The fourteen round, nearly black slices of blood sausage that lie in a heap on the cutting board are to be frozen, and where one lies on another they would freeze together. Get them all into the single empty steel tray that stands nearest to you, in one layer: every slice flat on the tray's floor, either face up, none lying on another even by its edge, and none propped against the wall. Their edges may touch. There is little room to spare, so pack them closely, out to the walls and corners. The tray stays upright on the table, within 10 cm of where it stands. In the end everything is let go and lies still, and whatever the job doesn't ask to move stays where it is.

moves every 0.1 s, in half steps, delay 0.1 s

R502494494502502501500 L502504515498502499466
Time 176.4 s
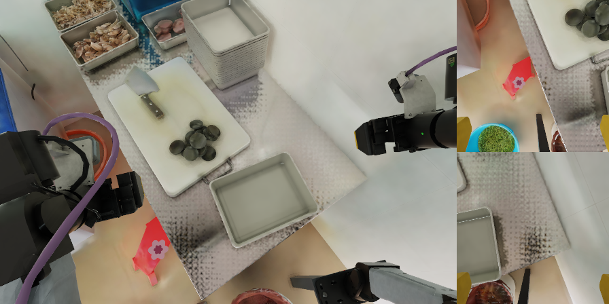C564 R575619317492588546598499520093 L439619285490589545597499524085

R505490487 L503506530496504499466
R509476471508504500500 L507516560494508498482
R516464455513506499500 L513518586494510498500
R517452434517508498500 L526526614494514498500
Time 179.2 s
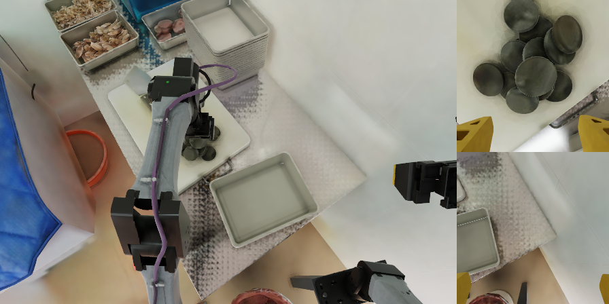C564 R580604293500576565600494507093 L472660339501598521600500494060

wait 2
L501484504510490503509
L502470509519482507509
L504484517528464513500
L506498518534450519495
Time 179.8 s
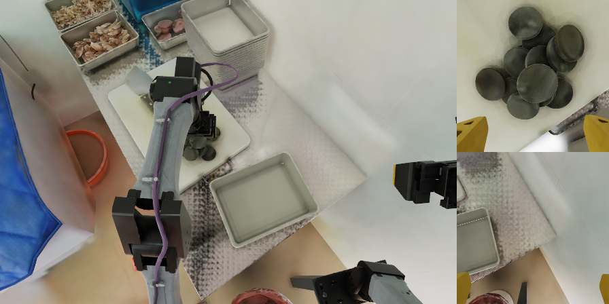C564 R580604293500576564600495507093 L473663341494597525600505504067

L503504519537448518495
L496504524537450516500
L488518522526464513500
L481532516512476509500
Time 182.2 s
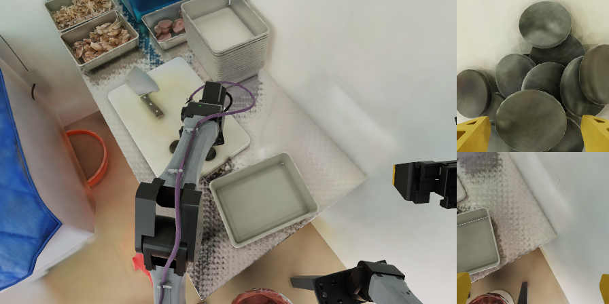C564 R580604293499576564600495507093 L474677343476593530595515528064

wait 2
L499500498498500499480
L499500498498500499480
L499500498498500499489
L501498498498500499494
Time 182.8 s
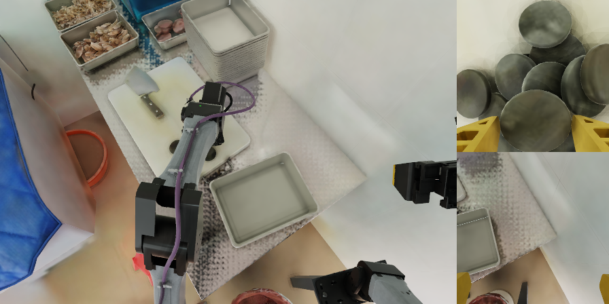C564 R580604293499576564600495507093 L474677343476593529595516528049

L501498498498500499495
L501498498498500499495
L499456502509500498505
L501416504519500497500
L508386502526500494500
L513358499531500492500
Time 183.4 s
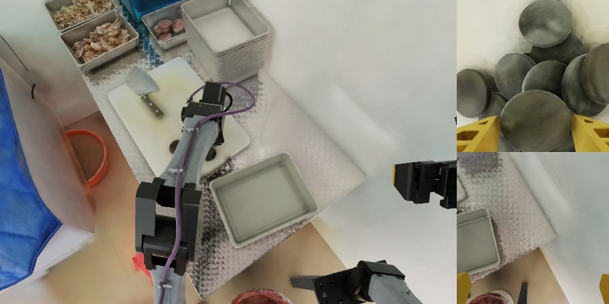C564 R580604293499576564600495507093 L474674343477592531595515528049

L537354485530500489500
L561370471522500485500
L603400446509500480500
L631424425498498477500
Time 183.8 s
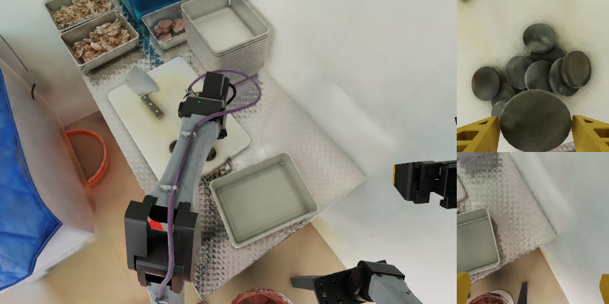C564 R580604293499576564600495507093 L480661341480590538595509529049

L642432400490496475500
L642432384487492472500
L622430375486490474500
L604426372486486476500
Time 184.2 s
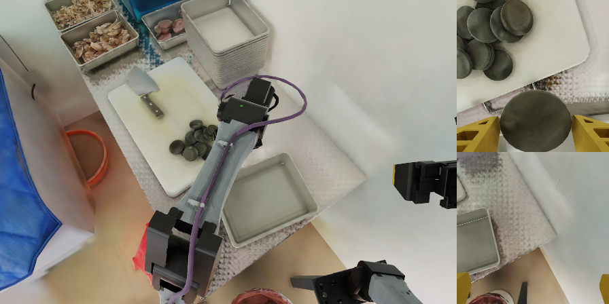C564 R580604293499576564600495507093 L506657325488595530596503528049

L581428379487486480500
L567430387486486482500
L547444401488486484500
L533452412489488487500
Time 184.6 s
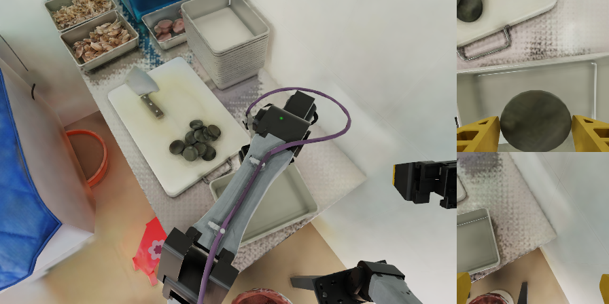C564 R580604293499576564600495507093 L517652312491597523595501532049

L518484439490490491500
L511510459491494496500
L503510472492496498500
L502502478495498497500
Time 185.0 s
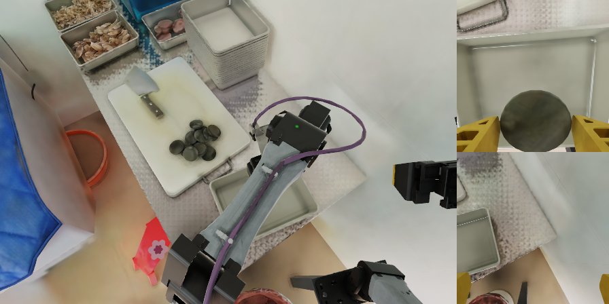C564 R580604293499576564600495507093 L519654307490598517593504536049

L506492485498500493500
L504492485
L504492485
L504492485
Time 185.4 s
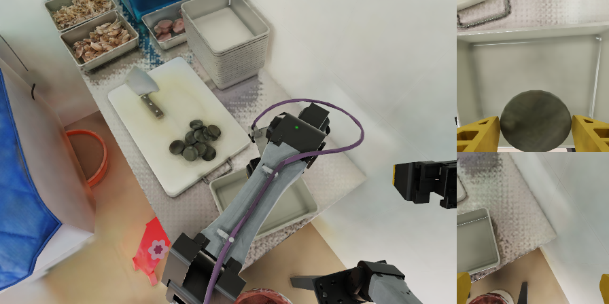C564 R580604293499576564600495507093 L519655306490598516593503536049

L504490486
L503486490
L503484495
L501484496
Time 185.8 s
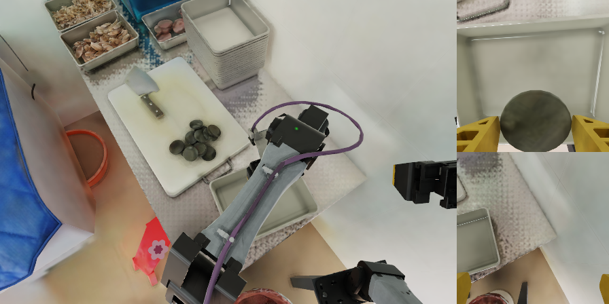C564 R580604293499576564600495507093 L520654305492599515593502536049

L501490498
hold
hold
L500504500
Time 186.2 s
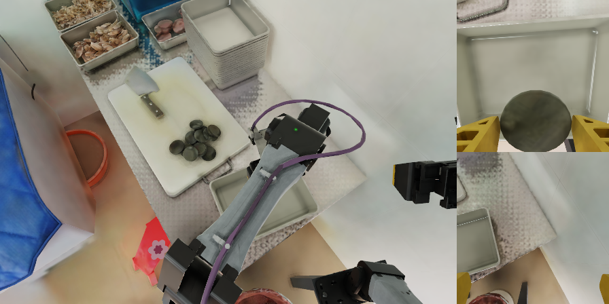C564 R580604293499576564600495507093 L520653305493598516593501536049

L500504500
L500504500
L499504502
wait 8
L495500505504500499507
L489498510507498496500
L478528521510498494500
L472548536512498493500
L464566544513498491500
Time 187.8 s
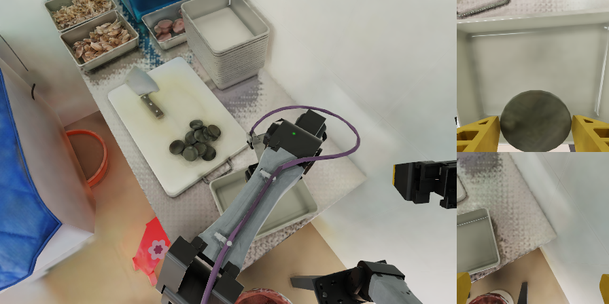C564 R580604293499576564600495507093 L516662304491599514593504537049

L462576552515500489500
L470588544511502490500
L482590539508504492500
L496576538510506492500
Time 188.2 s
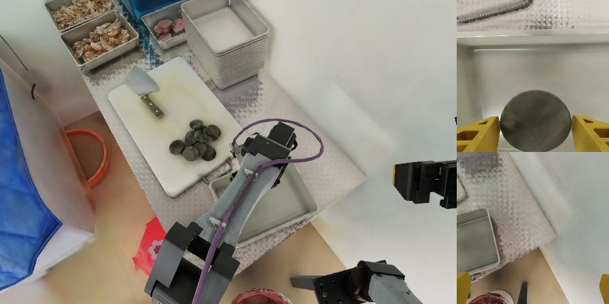C564 R580604293499576564600495507093 L508677306490599513592504540049

L503572536510506492500
L505562530508506494500
L504554524503504495500
L503534521503504497500
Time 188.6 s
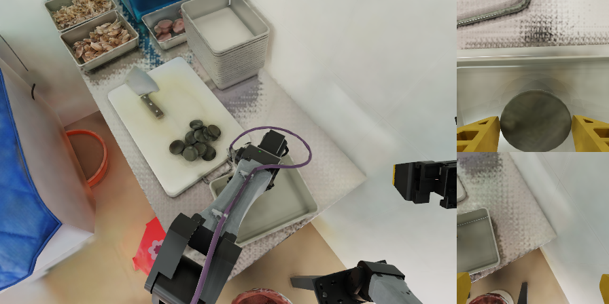C564 R580604293499576564600495507093 L508685308492599515592501539049

L502522517
L499518512
L498518508
L496518507
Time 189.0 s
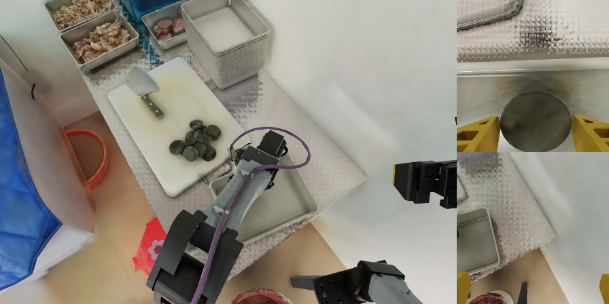C564 R580604293499576564600495507093 L509685310493598517592500538049

L497518505
L497516503
L499510502
L501504502
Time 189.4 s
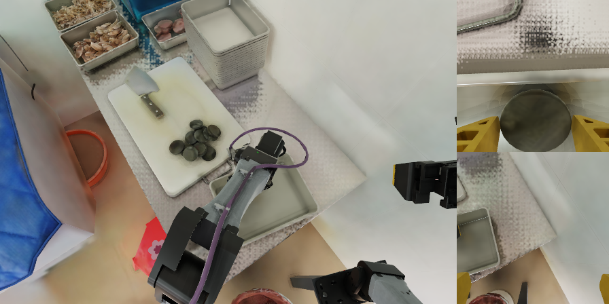C564 R580604293499576564600495507093 L509687310493598516593500537049

hold
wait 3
L498504499
L499510498498500501500
L499514498
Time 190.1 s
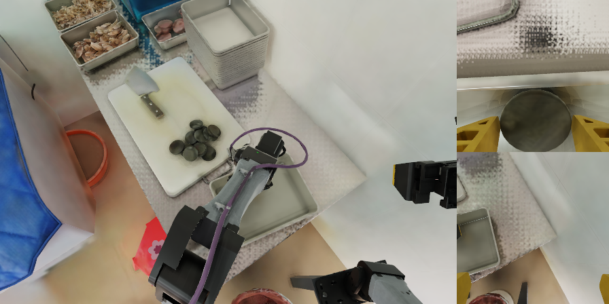C564 R580604293499576564600495507093 L509688310494598516593500537049

L497516495495500503500
L497516495
L497514495496500501500
L497514495496500501500
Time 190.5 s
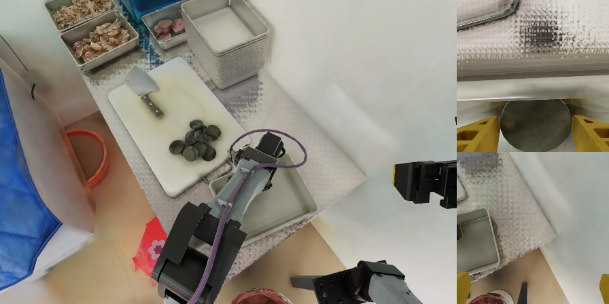C564 R580604293499576564600495507093 L509690310493599514593501537049

L496514493495500503500
L496516493495500503500
L496520493495500505500
L500500500500500500500
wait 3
L500502500500500500514
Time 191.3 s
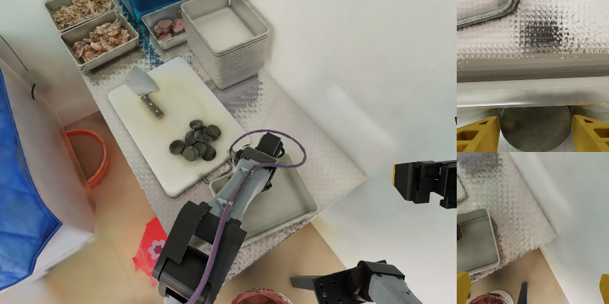C564 R580604293499576564600495507093 L509691310493599514593501537052

hold
L500502500500500500496
L499500498500500500490
L499500498500500500495
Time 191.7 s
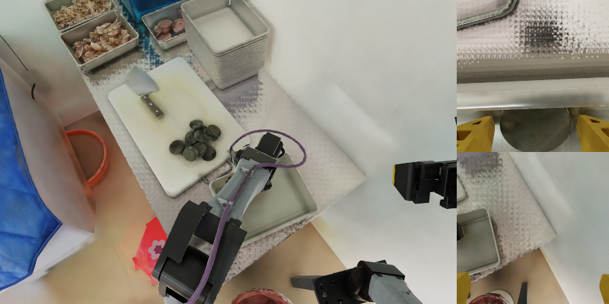C564 R580604293499576564600495507093 L509691310493599514593501537052

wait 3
L503464505507500496500
L507428512517500490500
L508394517526500486500
L511362520534500482500
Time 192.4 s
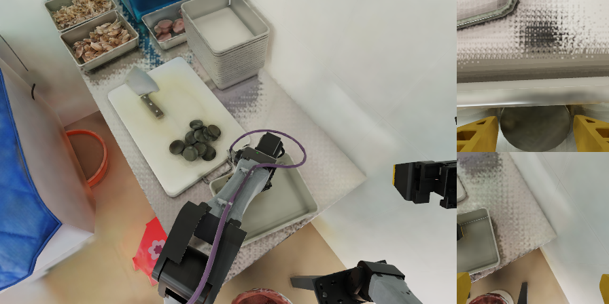C564 R580604293499576564600495507093 L509688310494598516593499537052

L509348521539500479500
L504352517536498480500
L487378526527490482509
L471398538519482482509
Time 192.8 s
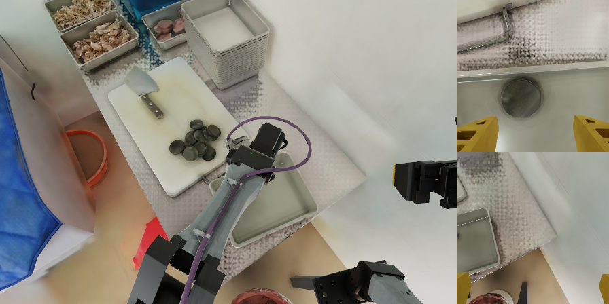C564 R580604293499576564600495507093 L509669313503594533592485537056

L444440564503466480505
L423468581491454479500
L403486588484444475500
L391502579478442474500
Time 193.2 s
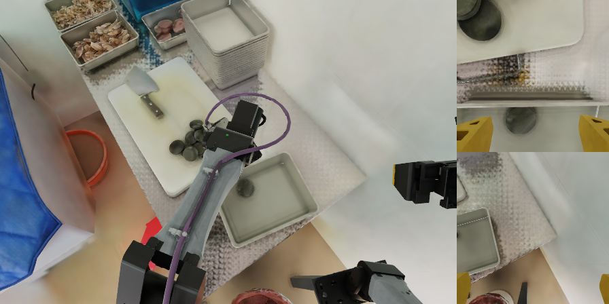C564 R580604293499576564600495507093 L494665329504594533578476558060

L384498563478442472500
L384486557483442471500
L389484544485444471500
L397488531485448471500
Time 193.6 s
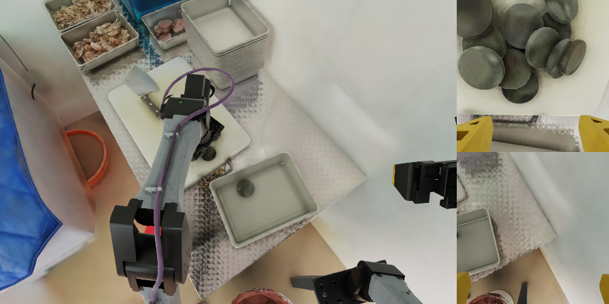C564 R580604293499576564600495507093 L471665341506596528553473580060

L413494517486454474500
L426494508488460476500
L450504501487470480500
L467510500488476482500
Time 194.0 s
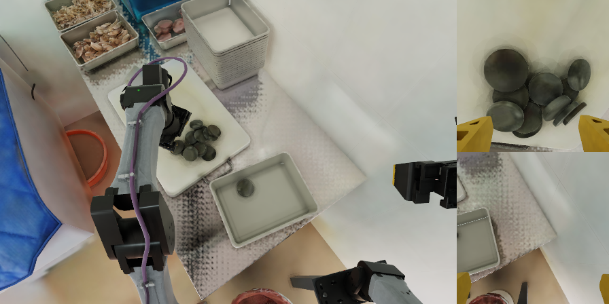C564 R580604293499576564600495507093 L457666343509596526535473590060

L490516497487486486500
L505518495488492489500
L511506497494494492500
L511494499497496495500
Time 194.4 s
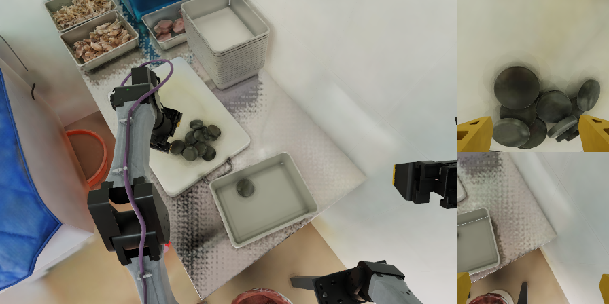C564 R580604293499576564600495507093 L455671343512597521530476592060

L509488498497496495500
L509488498499496496500
L509488498499496496500
L506490500
L506490500
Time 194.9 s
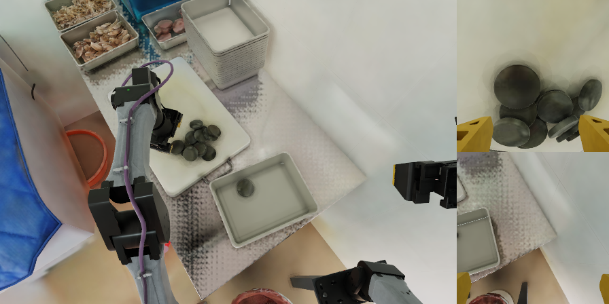C564 R580604293499576564600495507093 L455671343513597521529476593060

L506490500
L504494499
hold
hold
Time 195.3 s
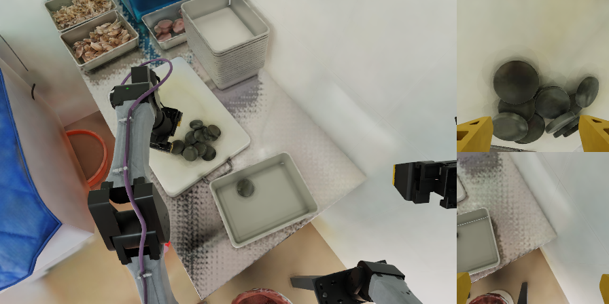C564 R580604293499576564600495507093 L456669343514597521527476593060

hold
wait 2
L498516501496500501500
L498532499492500500500
L497554497488500499500
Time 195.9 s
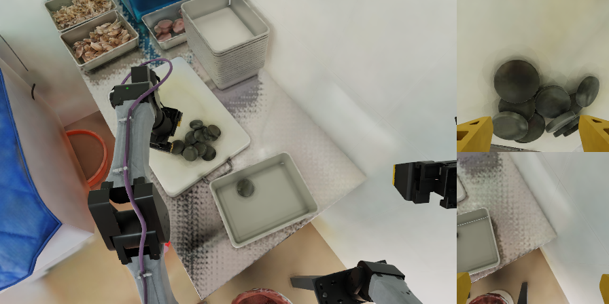C564 R580604293499576564600495507093 L456670343514597520527476593060

L498572491482500499500
L499564489484500498500
L501552490488500499500
L500532492492500500500
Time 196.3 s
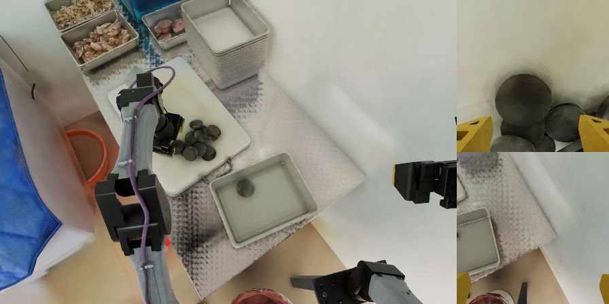C564 R580604293499576564600495507093 L456679343515598513527483595060

L500524492494500500500
L500526492494500500500
L498528491492500500500
L498528491492500500500
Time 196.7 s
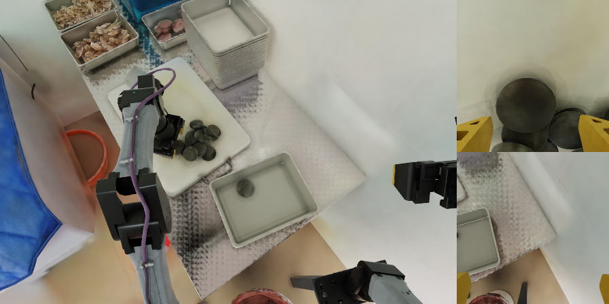C564 R580604293499576564600495507093 L456680342515598512527484595060

L498528491492500500500
L500520494
L500514494
L500510494
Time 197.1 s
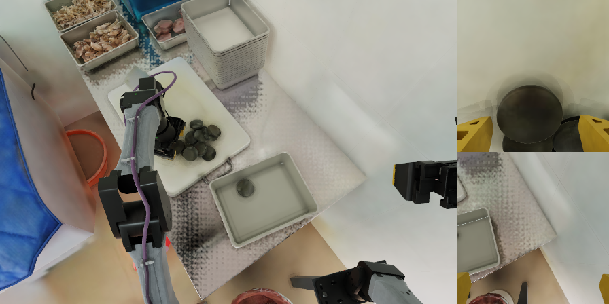C564 R580604293499576564600495507093 L456683342516598510527486595060

L500508494
L500508494
L500508494
L500508494
L500508494
L499508496
L499506496
L499504496
hold
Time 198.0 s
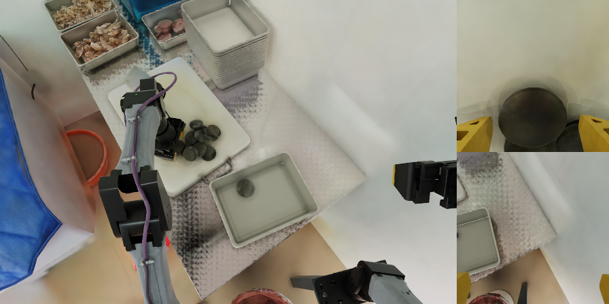C564 R580604293499576564600495507093 L456683342516598509527487596060

hold
hold
L500500500500500500481
L500500500500500500481
L500500500500500500489
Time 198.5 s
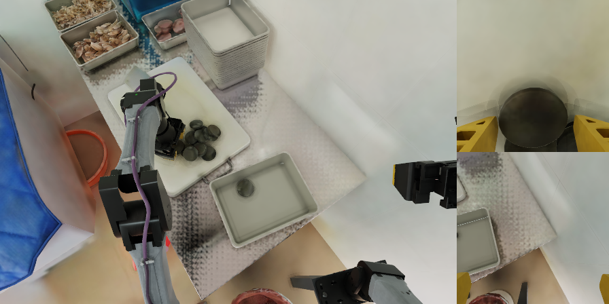C564 R580604293499576564600495507093 L456683342516598509527487596049

L501500498500500500493
L500500500500500500493
L500500500500500500493
L499458504510500501490
L498416508520500503490
L502380509530502504490
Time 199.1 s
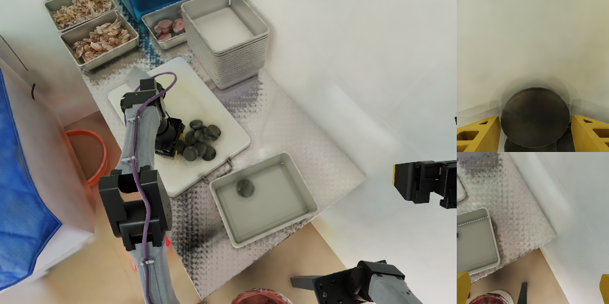C564 R580604293499576565600495507093 L456682341516598510527486595049

L506346510538502506490
L533346509537512508490
L559368505532520511490
L608418491517534513490
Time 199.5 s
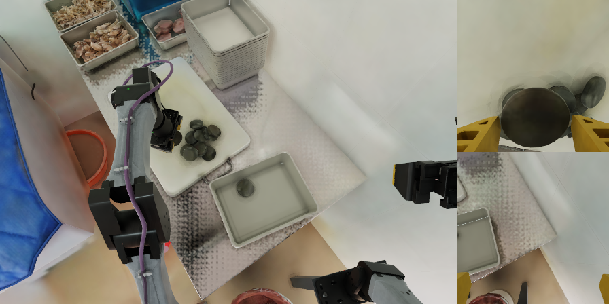C564 R580604293499576565600495507093 L460665342514597522531474592049

L644454480508546519490
L662470464503556521490
L661470453504560524490
L648462441508560525490
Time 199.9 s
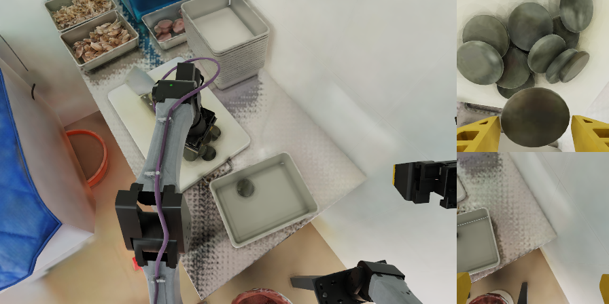C564 R580604293499576565600495507093 L486666338513598515554480582049

L638456437512560526490
L628450430514558526490
L622450428514558524490
L601456429515552522490
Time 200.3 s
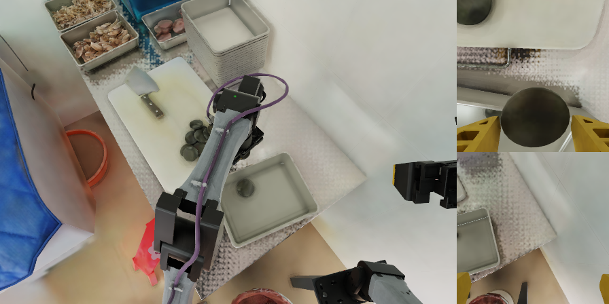C564 R580604293499576565600495507093 L511666326506599511579488560049

L582462432513548520490
L551492453514536516490
L531516475515526512490
L511554497513514507490
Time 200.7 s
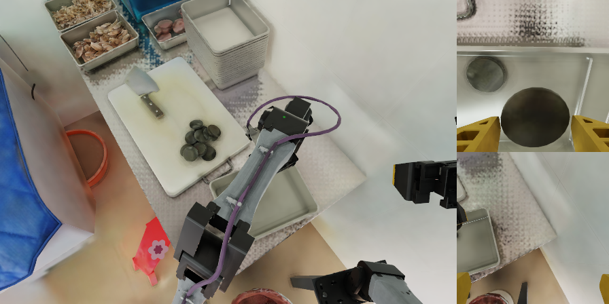C564 R580604293499576565600495507093 L523672312497600506592500540049

L506576518512508503490
L503566536517506498490
L505556545517506496490
L504546547517504496490
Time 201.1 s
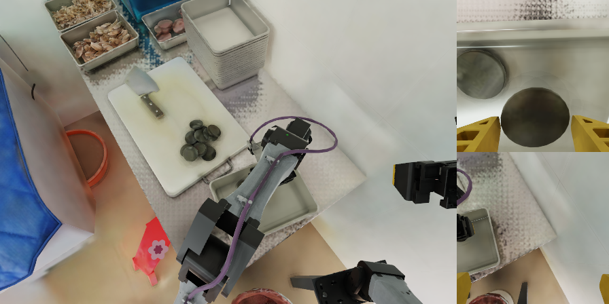C564 R580604293499576565600495507093 L523683312497600507592500538049

L501538544515504498490
L501522537515502500490
L502508532513502499490
L501502527513502499490
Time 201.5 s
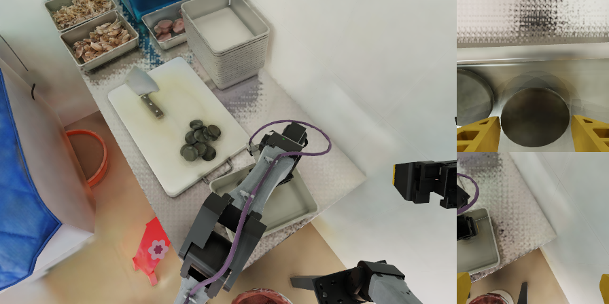C564 R580604293499576565600495507093 L523687313497600508592499538049

L500500525510502501490
L498500522510502501490
L498500522510502501490
L497500518508502500490
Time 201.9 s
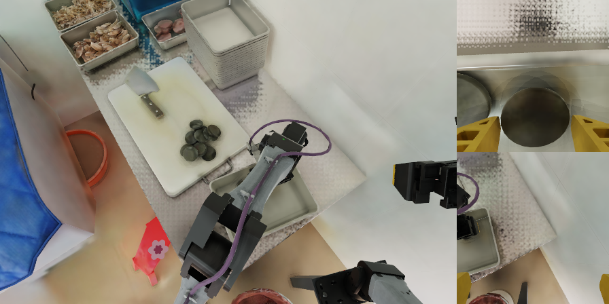C564 R580604293499576565600495507093 L524687315498599511592498538049

L496500514
L498500506
hold
hold
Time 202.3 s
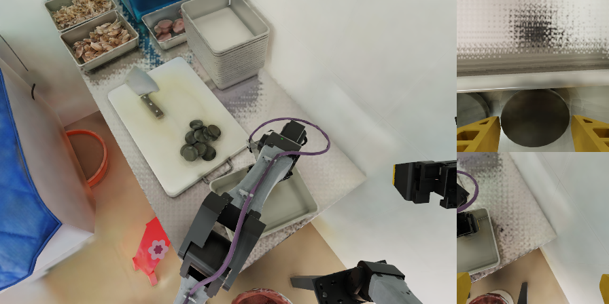C564 R580604293499576565600495507093 L523687317498599513593497538049

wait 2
L501506496498500501506
L499512496
L499514496495500503500
L499516496
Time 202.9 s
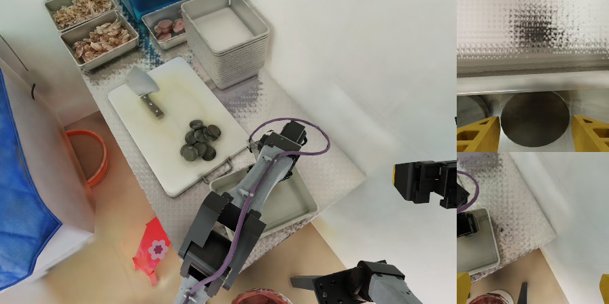C564 R580604293499576565600495507093 L523689316497599512593498538049

L499516496
L501514496498500501500
L500500500500500500500
hold
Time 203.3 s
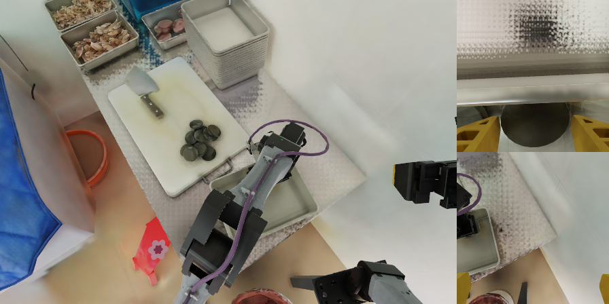C564 R580604293499576565600495507093 L523690316496599511593499538049

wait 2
L500500500500500500514
hold
L500500500500500500496
L500500500500500500490
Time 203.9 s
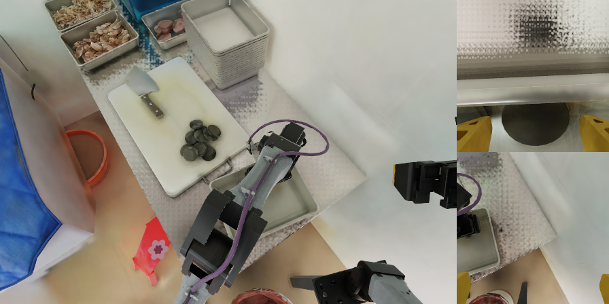C564 R580604293499576565600495507093 L523690316496599512593499538057

L500500500500500500495
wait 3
L503462505508500494500
L507424512517500490500
L509388515525500484500
L512352518532500479500
